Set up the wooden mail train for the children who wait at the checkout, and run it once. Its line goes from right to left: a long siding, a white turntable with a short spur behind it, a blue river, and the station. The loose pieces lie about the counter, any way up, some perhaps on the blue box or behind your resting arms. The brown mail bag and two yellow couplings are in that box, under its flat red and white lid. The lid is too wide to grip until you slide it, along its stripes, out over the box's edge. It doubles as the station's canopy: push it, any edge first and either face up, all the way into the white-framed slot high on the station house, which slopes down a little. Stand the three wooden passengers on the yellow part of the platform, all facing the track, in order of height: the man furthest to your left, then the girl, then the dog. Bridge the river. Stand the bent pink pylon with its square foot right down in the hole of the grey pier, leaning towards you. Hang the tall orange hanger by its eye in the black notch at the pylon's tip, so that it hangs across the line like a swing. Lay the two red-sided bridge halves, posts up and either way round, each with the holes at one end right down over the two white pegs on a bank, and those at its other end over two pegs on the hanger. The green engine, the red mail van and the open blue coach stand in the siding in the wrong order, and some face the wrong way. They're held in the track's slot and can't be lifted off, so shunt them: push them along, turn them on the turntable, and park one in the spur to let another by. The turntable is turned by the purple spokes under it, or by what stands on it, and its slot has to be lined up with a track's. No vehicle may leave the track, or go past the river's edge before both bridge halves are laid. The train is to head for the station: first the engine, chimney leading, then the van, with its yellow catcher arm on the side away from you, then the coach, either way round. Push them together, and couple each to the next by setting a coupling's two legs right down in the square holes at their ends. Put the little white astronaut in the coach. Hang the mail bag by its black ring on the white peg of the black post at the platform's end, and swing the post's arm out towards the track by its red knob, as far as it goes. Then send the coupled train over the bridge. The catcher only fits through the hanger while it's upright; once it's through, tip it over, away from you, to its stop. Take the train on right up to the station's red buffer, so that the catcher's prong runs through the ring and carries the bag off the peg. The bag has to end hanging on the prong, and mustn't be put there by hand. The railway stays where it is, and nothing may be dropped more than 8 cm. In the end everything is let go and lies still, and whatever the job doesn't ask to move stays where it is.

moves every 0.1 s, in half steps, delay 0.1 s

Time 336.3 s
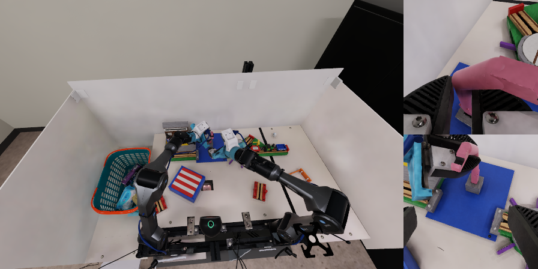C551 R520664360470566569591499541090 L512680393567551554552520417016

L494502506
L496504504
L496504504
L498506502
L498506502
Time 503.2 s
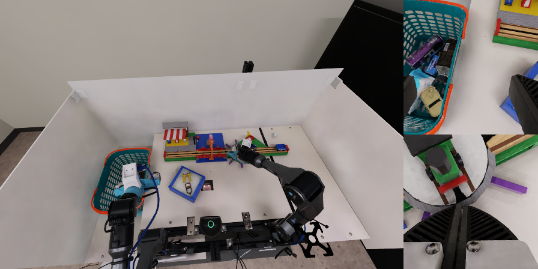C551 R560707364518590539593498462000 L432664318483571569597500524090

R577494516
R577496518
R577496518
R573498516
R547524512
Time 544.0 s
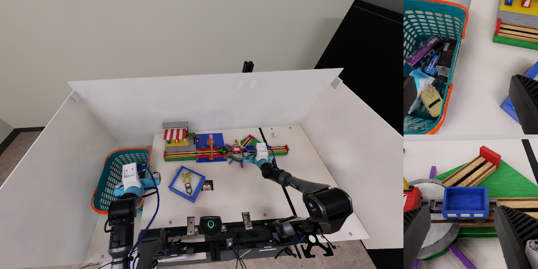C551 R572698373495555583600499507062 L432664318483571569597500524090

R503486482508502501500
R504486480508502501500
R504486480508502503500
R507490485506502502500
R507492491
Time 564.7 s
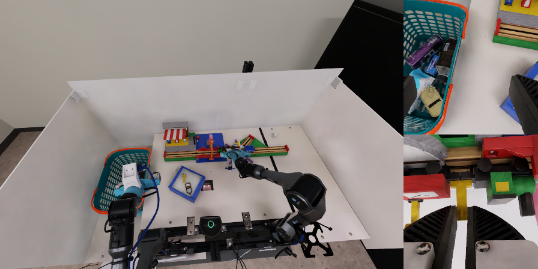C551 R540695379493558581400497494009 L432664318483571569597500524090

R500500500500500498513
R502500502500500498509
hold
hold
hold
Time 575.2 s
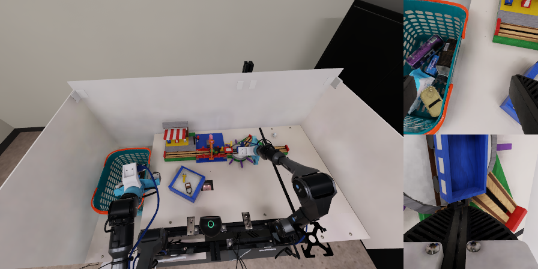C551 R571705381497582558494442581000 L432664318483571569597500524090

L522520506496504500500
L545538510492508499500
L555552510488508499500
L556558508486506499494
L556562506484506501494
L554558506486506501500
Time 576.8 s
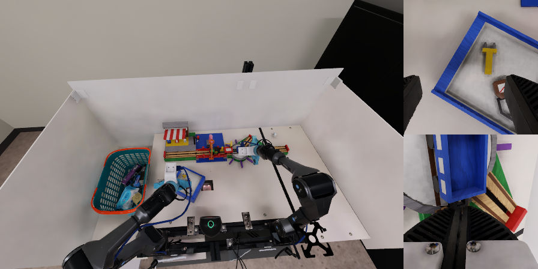C551 R571705381497582558494442581000 L466691324498585553600501503080

L526522504496506500500
L522520502
L518516503496502500500
L516516501
L514516501496502500500
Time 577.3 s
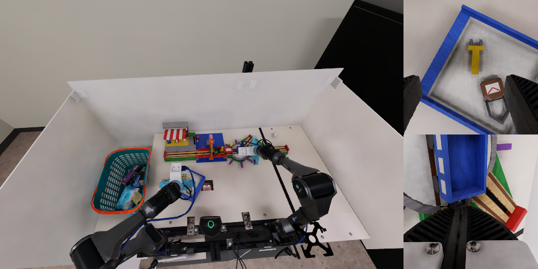C551 R571705381497582558494442581000 L470695325499586550600501500080

L516512503
L514510503498504500500
L510506501
L508504501
L506502500
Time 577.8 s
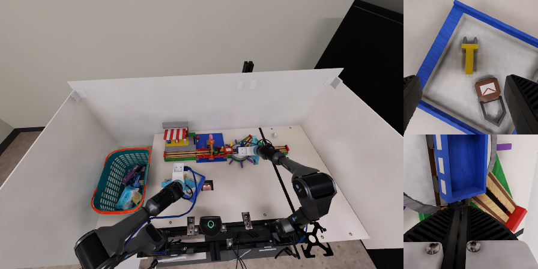C551 R571705381497582558494442581000 L472697326500587549600501499080

L504500500
L504500500
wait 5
L502506504502500500476
L502512506502500500476
L501518510502502500467
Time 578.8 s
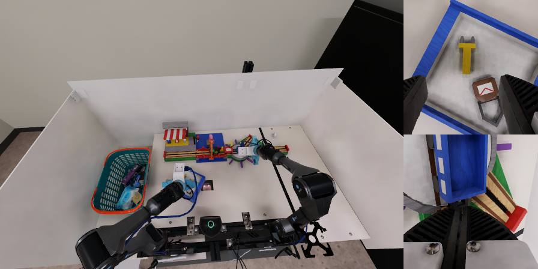C551 R571705381497582558494442581000 L473698326501587549600500498058

L497524512502502502478
L493538515500502504480
L490548521500500504489
L488546521500498502494
L488540519
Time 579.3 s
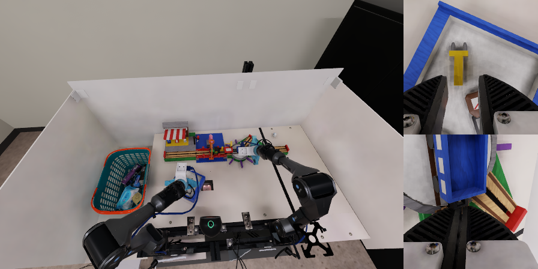C551 R571705381497582558494442581000 L474704330502587550600500496027

L489526511
L490514503
L488508497
L488508497
L488508497
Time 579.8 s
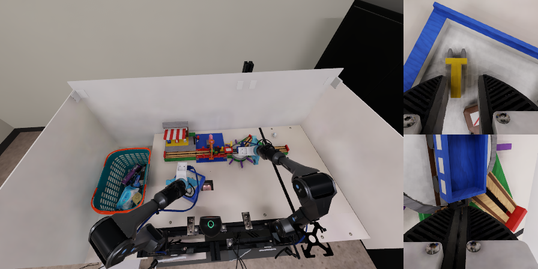C551 R571705381497582558494442581000 L474706332502586550600500496027

L486508497
L488506497500498504473
L492504497500500502473
L496500498500500500488
L498500498500500500492
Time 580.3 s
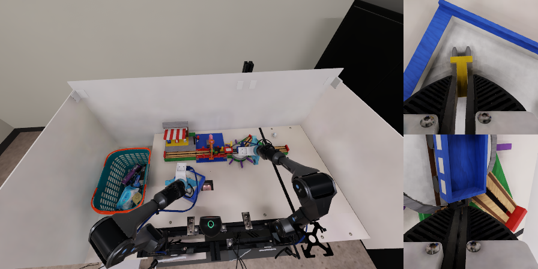C551 R571705381497582558494442581000 L473707331501586550600501497009

L498500498498500500492
L498500498498500500493
L500482498
L500464500
L500448502
L504436504
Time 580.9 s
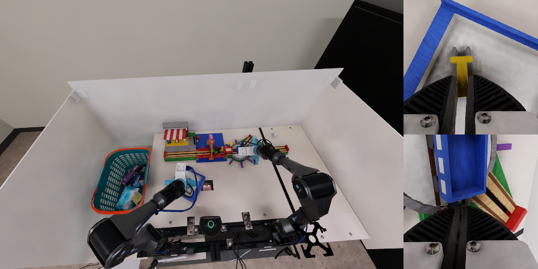C551 R571705381497582558494442581000 L472705330500587549600502497009

L506452506
L504470504
L504484504
L504486504
L506484506
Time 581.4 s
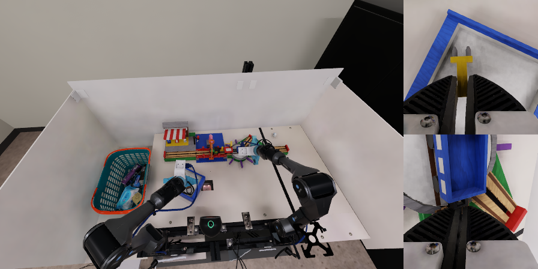C551 R571705381497582558494442581000 L472700330500587548600502497009

L506484506
L504488504
L502492502
hold
hold
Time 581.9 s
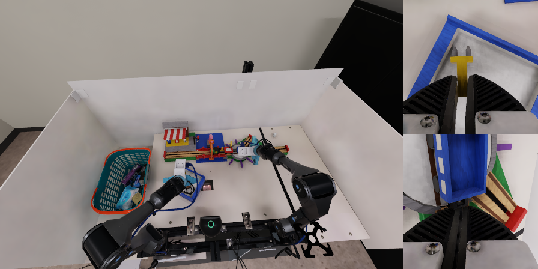C551 R571705381497582558494442581000 L473698331501587549600501497009

hold
hold
R508498499 L523492512505512510493
R514496497 L544482522508522523493
R509480485 L562476531512532531493
R506464472 L564474533511534535493
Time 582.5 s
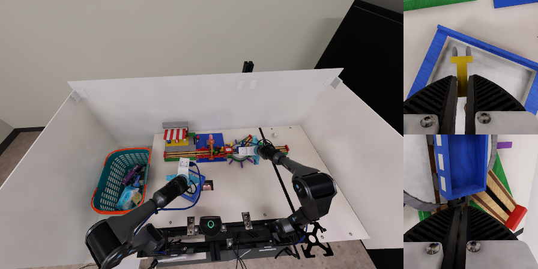C551 R572704381497581558493442581000 L479695334499585553599510487009

R514450455501512508514 L562476533511534537493
R523448442503522514507 L562476533511534537493
R520468453501520512500 L540486521508524527493
R525478458503526516500 L540486521508524529493
R531480458504532520506 L546482526508528531493
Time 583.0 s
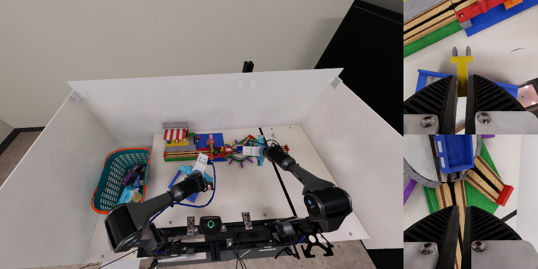C551 R575694374498579561506439579005 L491690340495581559590529469009

R538476455506540525512 L558478531509534537493
R540474455508542525510 L564474533511536539493
R540474455508544525510 L566474531511536539493
R542474455508544525507 L564474531513536539493
R542474455508544525510 L564474533513536539493
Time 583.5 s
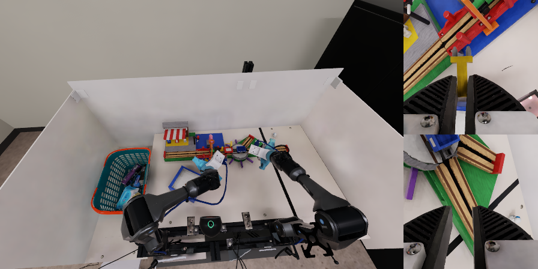C551 R581688367503575566535437570020 L503685345492575565574549453009

R542476455508544525507 L564474533513536539493
R542476453508542525510 L566474533511536539493
R542476453508542525507 L566474531511536539493
R542476453508542525510 L566474531513536539493
R542476455508544525507 L566474531513536539493
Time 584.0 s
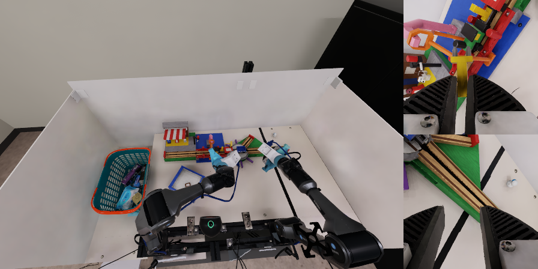C551 R589681358510571570565442549036 L516679352492568573546567442009

R542476455508544525510 L566474531513536539493
R542476455508544525507 L568474531513536539493
R542476453508542523510 L564476531511536539493
R542476453508542523507 L562480529511536539493
R542476453508544523510 L554488526509534541493
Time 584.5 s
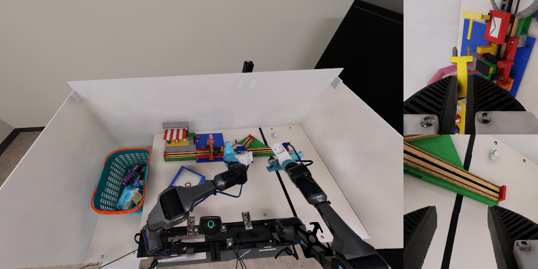C551 R598673349521568570587454519052 L531674360496561579509579440009

R542474455508544525507 L550494524509532543493
R541470457510544525510 L542500523509532543493
R541466457510542525507 L538506521507530545493
R540468457510542525510 L532510521507530545493
R538468457510542525507 L528514520505528544493
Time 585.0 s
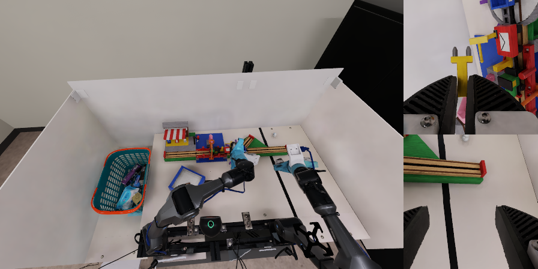C551 R606667340531568567594469488068 L540673365498557582473579445009

R536470457510542527510 L525518520505528544493
R536470457510542527507 L521520520502526546493
R536470457510542527510 L516522521502526546493
R536470457510542527507 L510526521502524546493
R534470457510542525510 L508528521502524546493
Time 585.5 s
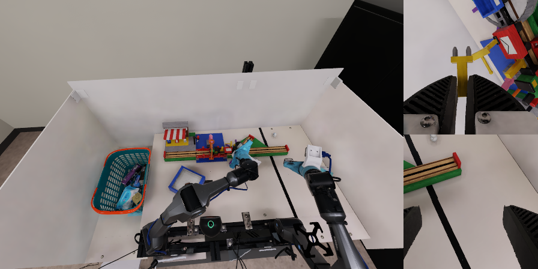C551 R613661333538569562591485461081 L544677367498556583444568453009

R533470458510542525507 L506530523502524546493
R520482472507528519500 L506530523502524548493
R507492485503512510500 L506530521504524548493
R498500494 L506530521504522546493
L506530521502522546493
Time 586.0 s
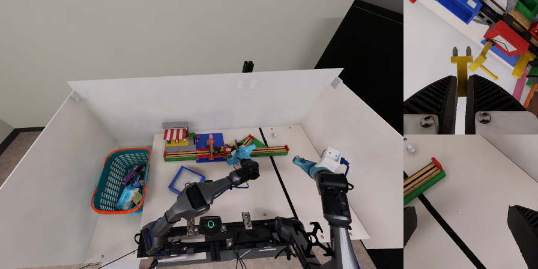C551 R618656327542571557581499441089 L546684371494555584417544466009

L506530521502524546493
L504528520502524548493
L503520516503516532493
L505518514504514530493
L505516514504514528493
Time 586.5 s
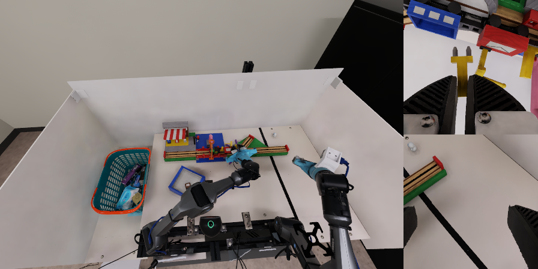C551 R618656326542571557581499442089 L547689374492553584405522478009

L505516514502516530493
L501512512502510522493
L503512510502510520493
L503514510502510520493
L503516512502512524493
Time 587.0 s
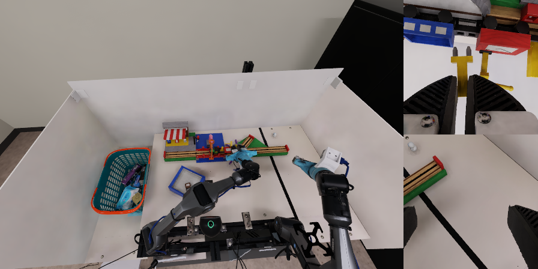C551 R618656326542571557581499442089 L548691376492552585401506486009

L503516512502514524493
L503512510503510518493
L501506508503506510493
L502504506504502506493
L502504506
